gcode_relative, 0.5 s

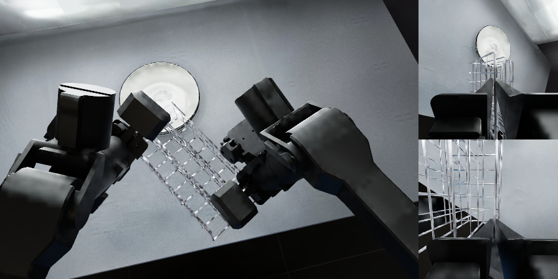R 285 -105 151, 7 23 -97, 49 -86 -17, 1. L 379 73 217, 52 -24 -82, 43 -75 50, 2. Camera 155 -1 753, 35 -8 -93, -22 -98 0

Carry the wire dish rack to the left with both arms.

T1 G91 G1 X5.8 Y28.0 Z-0.6 A-0.1 B0.1 C1.5 S0.0
T2 G91 G1 X1.9 Y29.1 Z0.0 A-0.2 B0.0 C1.3 S0.0
